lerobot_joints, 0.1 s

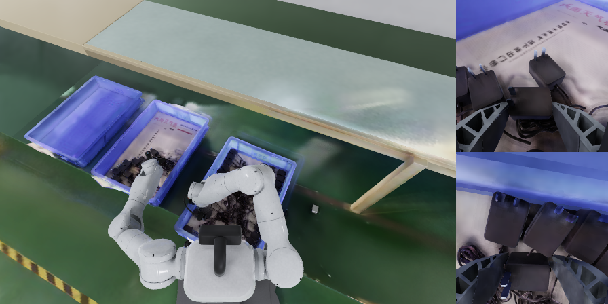R joints -158 102 136 -93 135 43 -11, 298 86 25, -1 -2 -100, 95 -31 0, 55. L joints 48 -44 -46 -67 -84 28 39, 617 434 24, 66 29 -70, 41 -91 1, 45. Camera -118 -21 1251, 55 0 -84, 1 -100 1
{"right_j1.pos": -158.2, "right_j2.pos": 102.2, "right_j3.pos": 135.9, "right_j4.pos": -93.0, "right_j5.pos": 134.9, "right_j6.pos": 43.2, "right_j7.pos": -11.0, "right_grip.pos": 70, "left_j1.pos": 48.5, "left_j2.pos": -44.3, "left_j3.pos": -45.8, "left_j4.pos": -66.6, "left_j5.pos": -83.7, "left_j6.pos": 28.2, "left_j7.pos": 39.1, "left_grip.pos": 57}

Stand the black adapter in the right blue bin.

{"right_j1.pos": -155.4, "right_j2.pos": 101.1, "right_j3.pos": 137.4, "right_j4.pos": -94.5, "right_j5.pos": 135.9, "right_j6.pos": 44.5, "right_j7.pos": -10.8, "right_grip.pos": 70, "left_j1.pos": 48.3, "left_j2.pos": -43.1, "left_j3.pos": -46.6, "left_j4.pos": -68.9, "left_j5.pos": -84.9, "left_j6.pos": 29.7, "left_j7.pos": 40.8, "left_grip.pos": 41}
